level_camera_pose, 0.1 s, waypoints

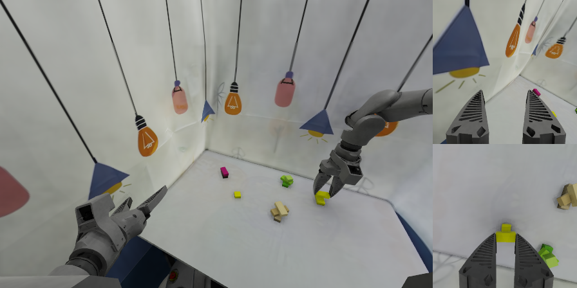R 464 538 433, -1 100 0, -97 -1 24, 52. L -235 417 328, 0 38 93, 95 -30 12, 119. Base. Camera 588, 0 55 84, 100 1 0
R616635358499600500403499524052 L441604332500538593595470512119 B500500500

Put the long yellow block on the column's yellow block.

R616637358499600499403500524041
